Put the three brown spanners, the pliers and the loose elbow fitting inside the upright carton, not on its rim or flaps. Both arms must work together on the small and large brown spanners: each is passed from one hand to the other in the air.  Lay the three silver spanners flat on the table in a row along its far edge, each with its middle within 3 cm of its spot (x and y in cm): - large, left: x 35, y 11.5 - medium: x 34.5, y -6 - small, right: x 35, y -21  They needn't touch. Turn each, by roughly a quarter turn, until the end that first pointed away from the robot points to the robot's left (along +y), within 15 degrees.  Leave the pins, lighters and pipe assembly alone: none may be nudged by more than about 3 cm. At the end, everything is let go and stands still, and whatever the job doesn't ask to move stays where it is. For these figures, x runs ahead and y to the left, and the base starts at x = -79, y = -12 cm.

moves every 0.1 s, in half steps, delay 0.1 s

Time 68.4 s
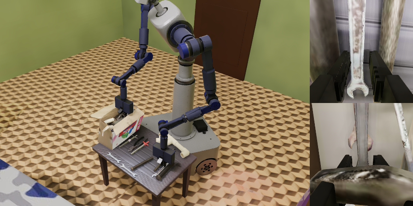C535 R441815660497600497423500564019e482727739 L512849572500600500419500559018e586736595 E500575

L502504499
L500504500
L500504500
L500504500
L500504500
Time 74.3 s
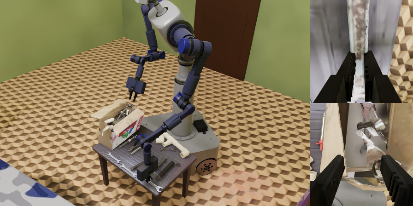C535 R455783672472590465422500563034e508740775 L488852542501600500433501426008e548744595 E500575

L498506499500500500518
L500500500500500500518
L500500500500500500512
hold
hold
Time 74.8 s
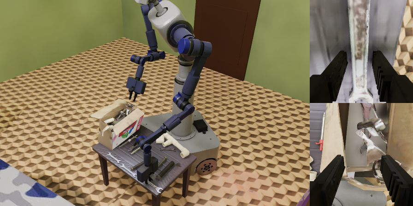C535 R455783672472590465422500563034e508740775 L487852541500600500433500426024e548744594 E500575

hold
L500492500500508500500
L500484500500516500500
L500464500500540500500
L502446501500562500500
L504454501500568500500
L506466502501572498500
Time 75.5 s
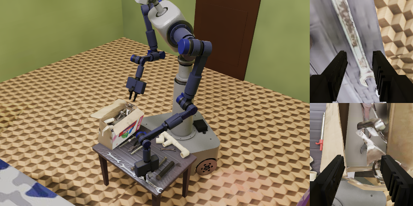C535 R455783672472590465422500563034e508740775 L486843541500600500410500456024e552744593 E500575

L519482530501574498500
L528496556500574500500
L544502587500574500495
L554502606501574498495
L560504614501574498500
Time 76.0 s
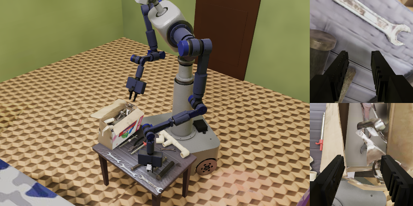C535 R455783672472590465422500563034e508740775 L494839558500600499406500534020e570741593 E500575

L560502614501574498500
L560502612501574498500
L558502614501576498500
L558502614501576498500
L556502611500574500500
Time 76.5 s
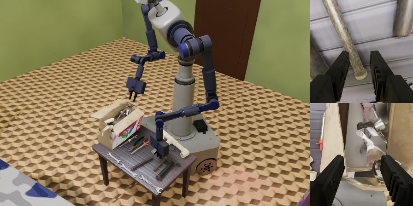C535 R455783672472590465422500563034e508740775 L508839589500600500454501589020e588735596 E500575

L555502609500572500500e544476506
L554500606501572498500e534480505
L540500580501554498500
L528500556500536500500
L515500527500518500500
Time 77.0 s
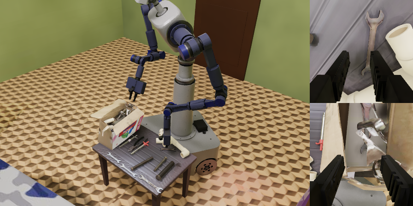C535 R455783672472590465422500563034e508740775 L519840612500600499506501600020e596730597 E500575

L504500507
hold
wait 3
L504506501
L506514502
L506532502
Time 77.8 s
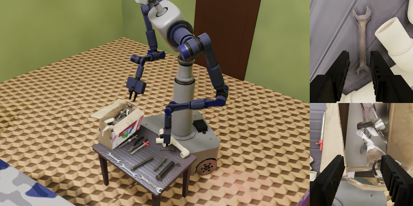C535 R455783672472590465422500563034e508740775 L520841614500600500511500599020e597730597 E500575

L504546501
L502544501
L500538500
L498526499
L498516499
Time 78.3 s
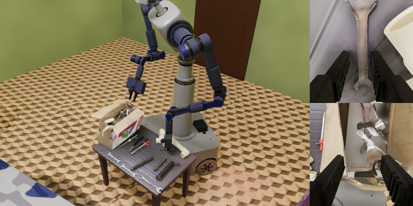C535 R455783672472590465422500563034e508740775 L522851614500600499511501599020e594731597 E500575

L498508499
hold
L500500500502500501480
L502500501502500501480
L499500502500500500493
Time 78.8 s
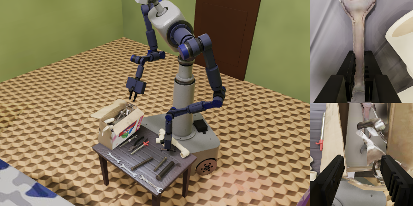C535 R455783672472590465422500563034e508740775 L522852614500600500511500599007e593732597 E500575

L500500500500500500494
L500500500500500500494
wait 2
L500492500
L500484500
L500458500
L502434501
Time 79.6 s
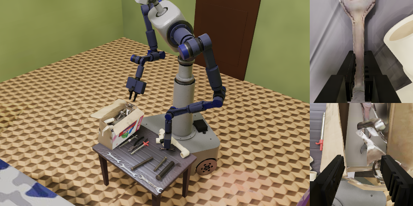C535 R455783672472590465422500563034e508740775 L520847614500600500511500599007e594731597 E500575

L502446501
L502466501
L502484499
L502496499
hold
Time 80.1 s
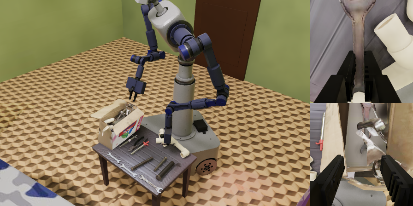C535 R455783672472590465422500563034e508740775 L521839614500600500511500599007e598729597 E500575

hold
L488488505500494500494
L477474508500490500494
L438440520501472498494
L402412531501454498494
R500500500500500500508 L383402538502448501494
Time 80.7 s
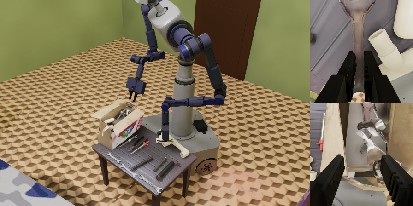C535 R456783672472590465422500563034e508740775 L510827618502600500490500599007e590732605 E500575

R500500500500500500508 L379400539502448499494
R504500493 L377400538502448499494
R506498487498498501500 L375398540502446501494
R520496452495494503500 L375400540502446499494
R531496419495492505500 L377404540502446499494
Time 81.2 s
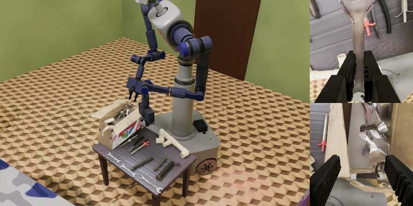C535 R458783667472589464421500561042e508740772 L478800628503600503441500581007e563737625 E500575

R536492410493490504500 L386428537500452500494
R534492414493490504500 L395452533500458500494
R522494444495494503500 L431476522502472501493e430496497
R511496470 L461492512502486501493e463506477
R504498487 L485500502
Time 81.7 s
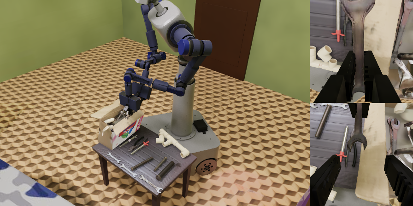C535 R465782649472586457417501556042e509737763 L456789635503600505417500556007e539736634 E500575

R501500496
hold
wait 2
R499504498
R497510495
R493522490
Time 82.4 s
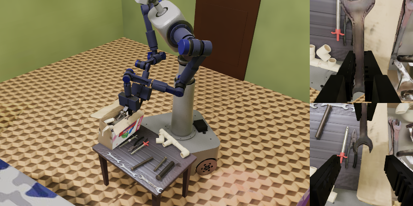C535 R465783648472586457417501556042e509737762 L455789635503600504417500556007e538736633 E500575

R488534484
R490532485
R491526487
R494514492
R497506497
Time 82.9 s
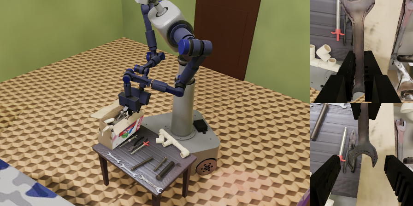C535 R463790645472586457417500556042e507737760 L455789635503600504417500556007e538736633 E500575

R499502498499500502460
R500500500499500502460
R500500500500500500473
R500500500500500500486
R500500500500500500487
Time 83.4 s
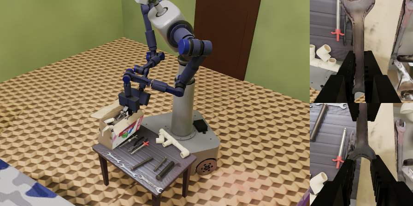C535 R462790645471586457417500556015e507736760 L455789635503600504417500556007e538736633 E500575

R500500500500500500487
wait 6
L500500500500500500514
L500500500500500500514
L500500500500500500509
hold
hold
hold
L499494498
L496488493
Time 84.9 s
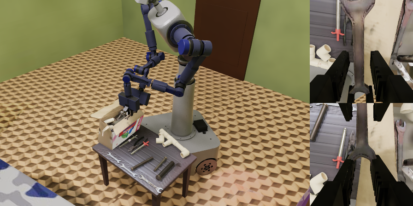C535 R462790645471586457417500556015e507737760 L456789635503600504417500556020e537736632 E500575

L493478490
L488468484e478508469
R492500508 L504478478e494512461
R481500515 L519492470
R451506540 L553522461501510504500
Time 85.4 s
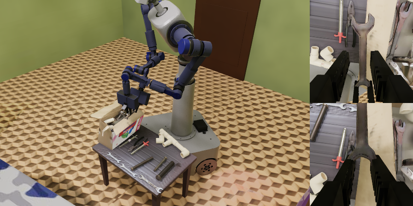C535 R461790646471585457417500556015e504737761 L455783629503600504417500556020e540738626 E500575

R424508564 L581548448502518509500
R421536569513504491490 L595576448504524509500
R426564565523508484490 L597592450505530512500
R451574541531510477490 L571596468504524509500
R478580521537512471490 L544596485502516507500
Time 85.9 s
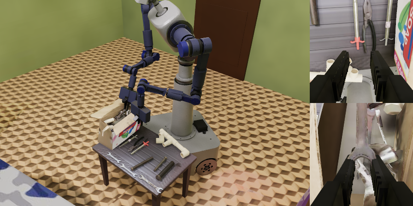C535 R443800661478592469419500559015e495738764 L475800618494600508431490572020e563740616 E500575

R495564505529510477490 L511594505501510504500
R499546498521506485490 L485592517
R501526498510502493490 L475592522
R498510499 L471590523
R498504499500502500514 L473580522
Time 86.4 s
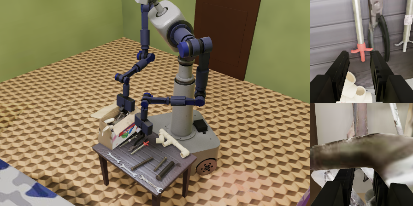C535 R442814663491599490423500563015e487732748 L474829621492599509436488576020e567741612 E500575

R500502500500502500512 L474568518
R500500500500500500508 L485542510
L492518506
L497506503
hold
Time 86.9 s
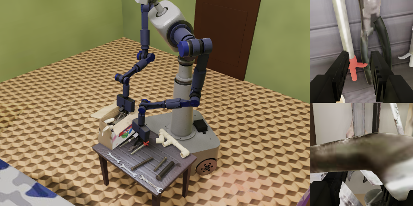C535 R442814663491599490423500564026e487732748 L471839624492599509436488576020e561741612 E500575

hold
hold
hold
R500488500 L491502493502496501518
R502476501 L484502489503492503518
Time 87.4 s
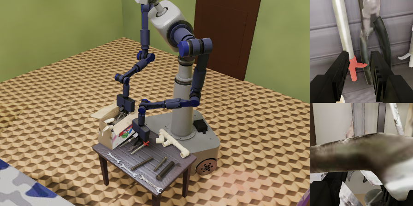C535 R442813663491599490423500564026e487733749 L470839624492599510435487575031e560742612 E500575

R501442502 L464506480506480508506
R499412504 L448514469509472511500
R495404534495500503500 L455524477508478508500
R493402562490500507500 L466532488507484506500
R491426597487498511508 L480526496503492503500
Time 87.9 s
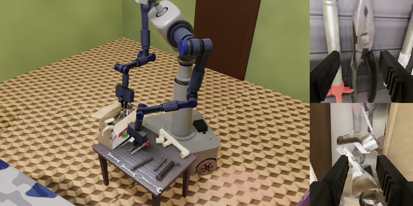C535 R440790669488598486424500564026e490736758 L460844618482597514424478561038e556742611 E500575

R487446619484498514508 L491518502
R489476628485500515500 L498510501
R488494625485500515500 L498504499
R489504620484498512500 L498500501
R491504614486498513500e543494643 L500500500
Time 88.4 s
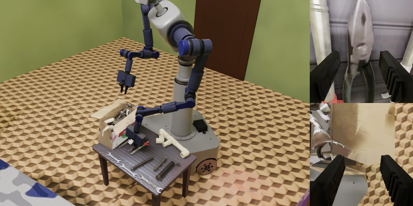C535 R437782698477593471422500563033e497743787 L459847619482597514423477560038e553742611 E500575

R494504581492500508500e534490599
R499504549495500505500
R498500522
R500502508
hold
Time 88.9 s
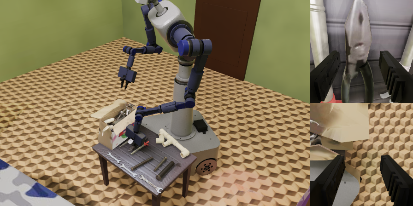C535 R436783713472589465422500563033e503741809 L459847619482597514423477560038e553742611 E500575

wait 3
L500500500499502498500
L502500499497502495500
L501506498495502495500
L501510498495504495500
L498512499
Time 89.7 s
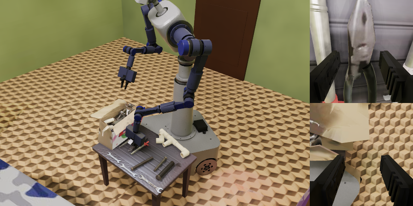C535 R436783713472589465422500563033e503741809 L459848619486598512424482562038e551743611 E500575

L496514501
L497512503
L497510503
L498508501
L498504499
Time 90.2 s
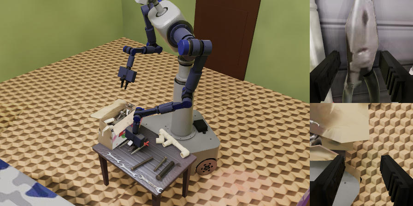C535 R436783713472589465422500563033e503741809 L459851619487598511424482562038e548743611 E500575

hold
hold
L502500501500498500462
L502500501500498500462
L500500500500500500471
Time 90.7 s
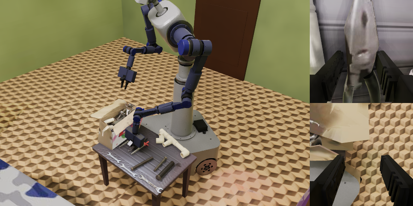C535 R436783713472589465422500563033e503741809 L458851619486598511424482562030e548743611 E500575

L500500500500500500471
L500500500500500500471
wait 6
L500500500500496500490
L500500500499492502490
L500500500500488500490
L499498502500486500490
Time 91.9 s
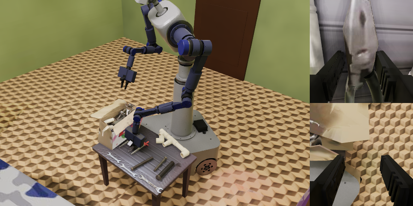C535 R436783713472589465422500563033e503741809 L458851619486598510421482559029e548742611 E500575

L500494500500492500490
L502490501
L502486499
L503484497
L503482497
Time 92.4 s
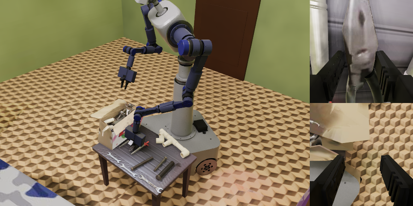C535 R436783713472589465422500563033e503741809 L459849618486599509418483555029e550742613 E500575

L503480497
L507466496
L510452494
L507462496
L505476497
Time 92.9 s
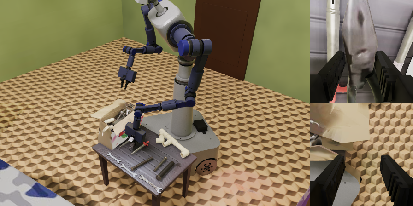C535 R436783713472589465422500563033e503741809 L460839617485598510418482554029e554742613 E500575

L504488499
hold
hold
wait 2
L504494495
L509488490
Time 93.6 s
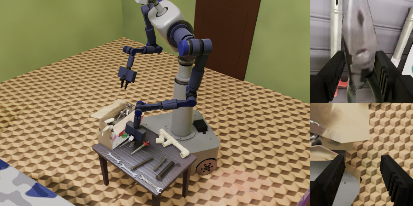C535 R436783713472589465422500563033e503741809 L460837617485598510418482555029e557742613 E500575

L519460483
L529434477
L524416482
L515406490
L497402503
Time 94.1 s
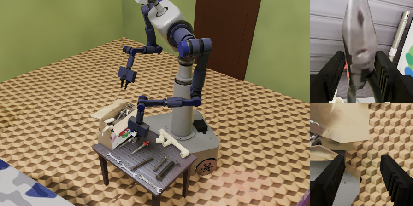C535 R436783713472589465422500563033e503741809 L467819612486599510418483554029e561741614 E500575

L483402516
L452400545
L425398566
L407410578
L404424581
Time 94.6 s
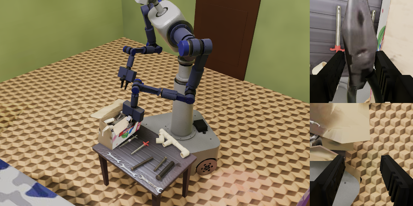C535 R436783713472589465422500563033e503741809 L455795623486599510418483554029e551740620 E500575

L404482583498502501490
L406538582495502503490
L426570562482510503490
L446586545470518504490
L471576523465520505490
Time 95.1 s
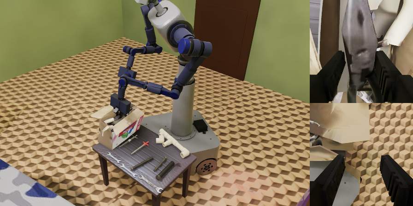C535 R436783713472589465422500563033e503741809 L433800642484599500421487560029e530737627 E500575

L488560505463520504490e477496487
L496536499477512502490e482500484
L497518495487506503490
L499508498494502500514
L500502500500502500509
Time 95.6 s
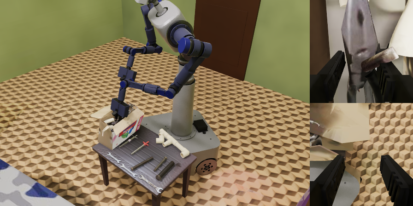C535 R436783713472589465422500563033e503741809 L430812644481596480429501571031e525735626 E500575

L500500500500500500506
hold
Le496502491
Le498502491
hold
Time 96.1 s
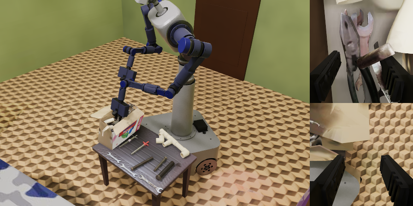C535 R436783713472589465422500563033e503741809 L430812645480596480430500571037e524735625 E500575

hold
hold
L500488500
L500476500
L511446499503506497500
L524420496504512493500
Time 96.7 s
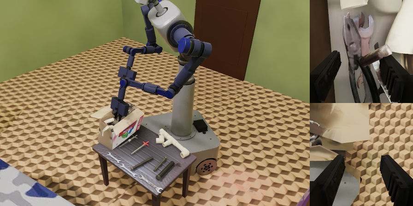C535 R436783713472589465422500563033e503741809 L430805644481596481431501573037e526736624 E500575

L566432494508532479500
L603452487514550466500
L619486481517556461500e533518455
L624514481518560459500e532516451
L624552480515554463517
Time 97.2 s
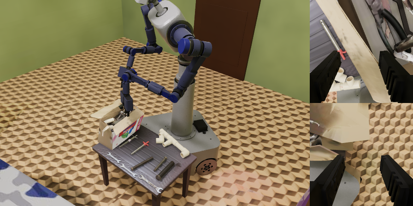C535 R436783713472589465422500563033e503741809 L456796641506600496473505596037e534739617 E500575

L624580480514550464517
L626594479509534475506
L624600479504518487500
L621602482502510492500
L613600482
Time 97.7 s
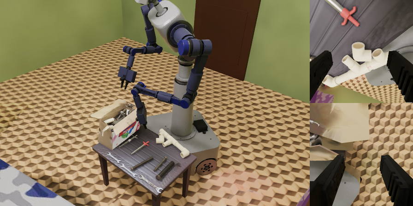C535 R436783713472589465422500563033e503741809 L485817636524597500501500600054e549742608 E500575

L582584488
L554568492
L522538496
L507514498
L500504500
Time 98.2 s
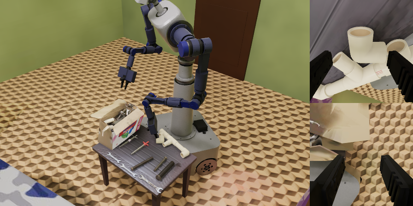C535 R436783713472589465422500563033e503741809 L502835634526597500501500600054e562742605 E500575

hold
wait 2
L500508500
L501514498500498500500
L499530496
L499546496500498500500
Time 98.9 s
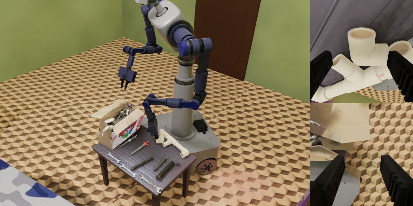C535 R436783713472589465422500563033e503741809 L502839633526597500501500600054e561742604 E500575

L499544498
L498538499
L498526499
L498516499
L499508502
